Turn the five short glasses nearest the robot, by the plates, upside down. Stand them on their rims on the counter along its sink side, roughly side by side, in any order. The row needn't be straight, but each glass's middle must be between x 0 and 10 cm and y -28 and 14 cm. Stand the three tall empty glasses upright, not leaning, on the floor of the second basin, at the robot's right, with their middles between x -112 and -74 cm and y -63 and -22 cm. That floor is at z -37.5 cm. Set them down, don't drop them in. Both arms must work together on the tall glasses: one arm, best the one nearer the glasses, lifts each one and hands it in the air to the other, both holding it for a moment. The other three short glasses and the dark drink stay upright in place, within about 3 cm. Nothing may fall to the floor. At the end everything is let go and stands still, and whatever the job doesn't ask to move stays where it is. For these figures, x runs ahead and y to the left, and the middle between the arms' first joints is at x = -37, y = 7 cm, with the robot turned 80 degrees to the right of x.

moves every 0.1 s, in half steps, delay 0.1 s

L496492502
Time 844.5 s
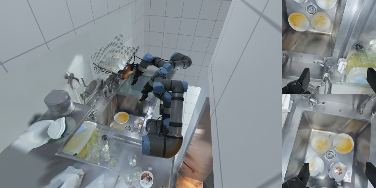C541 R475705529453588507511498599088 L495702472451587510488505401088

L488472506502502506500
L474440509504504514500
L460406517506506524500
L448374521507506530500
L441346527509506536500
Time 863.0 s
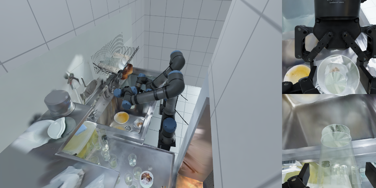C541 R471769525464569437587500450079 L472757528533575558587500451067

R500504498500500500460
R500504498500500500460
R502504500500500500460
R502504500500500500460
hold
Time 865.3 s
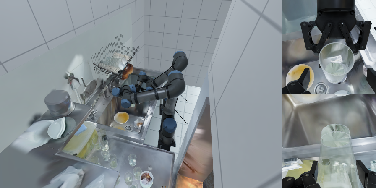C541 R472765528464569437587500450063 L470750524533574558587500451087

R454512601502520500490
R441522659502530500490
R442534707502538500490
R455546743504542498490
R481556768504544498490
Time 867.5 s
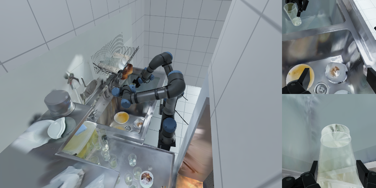C541 R467811637441572464553502415063 L469750524533574558587500451087

R509732544496480500490
R521732530496482502490
R530720513496482504490
R536692501496486502490
R532652493496488502490
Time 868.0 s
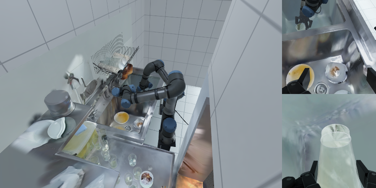C541 R471862645446571454565500424063 L469750524533574558587500451087

R522596492498492502490
R510542494
R504508498
R502500498
hold
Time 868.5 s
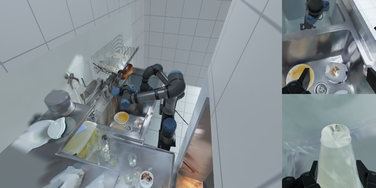C541 R474878644448569451569500427063 L469750524533574558587500451087

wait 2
R498508500
R498516500498502498490
R498522500
R500520498
R500514498
R500510500
R500506500500500500526
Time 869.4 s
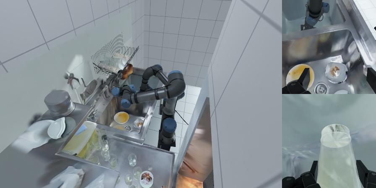C541 R474882644448569451568499427063 L469750524533574558587500451087

R500506500500500500526
R500504498500500500526
R500502498500500500519
R500502500500500500505
hold
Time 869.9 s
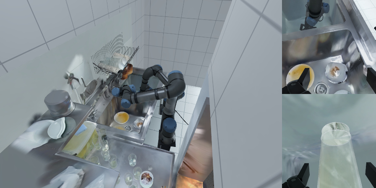C541 R474882644448569451568499427088 L469750524533574558587500451087

R502490502
R504478502
R504468504
R504466508
R504466508
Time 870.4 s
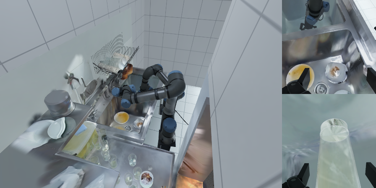C541 R475879644448569450568499427088 L469750524533574558587500451087

R506466508
R506468506
R506468508
R502478506
R500488504
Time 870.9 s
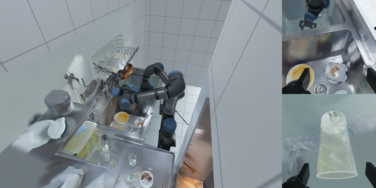C541 R476872646448569450568499427088 L469750524533574558587500451087

R500496502
hold
R500496502
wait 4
R496482500498502500500
R488434496494508498500
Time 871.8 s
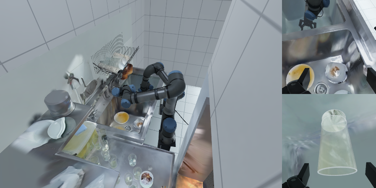C541 R476871646448569451568499427088 L469750524533574558587500451087

R476370486488518494500
R473316469482524490500
R475288451478528488500
R485286440476528490500
R493308432476526490500
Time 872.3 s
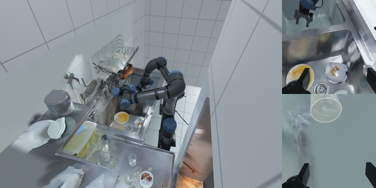C541 R472842641445567451557488419088 L469750524533574558587500451087

R501350438480520492500
R503404454488512494500
R500458478494506498500
R498490494
hold
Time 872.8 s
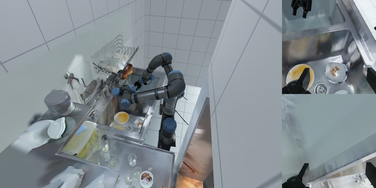C541 R472811630441564451544474414088 L469750524533574558587500451087

hold
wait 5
R492492486502498500500
R471468447504490500500
R446432391510480500500
R429400335514472502500
